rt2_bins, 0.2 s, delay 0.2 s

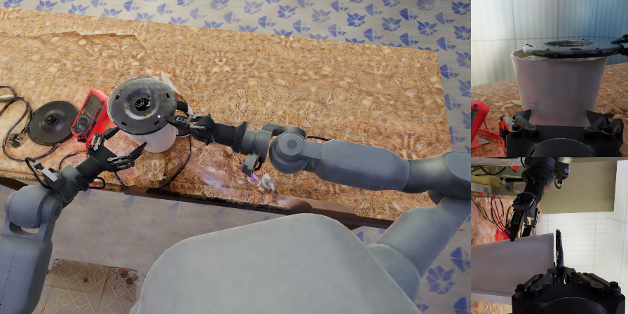R 465 60 216, 50 87 -2, 1 2 100, 13. L 495 174 121, 64 -72 -26, -75 -66 0, 89. Camera 89 -24 842, 36 -8 -93, -22 -98 0

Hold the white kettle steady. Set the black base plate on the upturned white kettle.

0 128 128 128 128 129 129 150 128 128 128 128 128 128 0
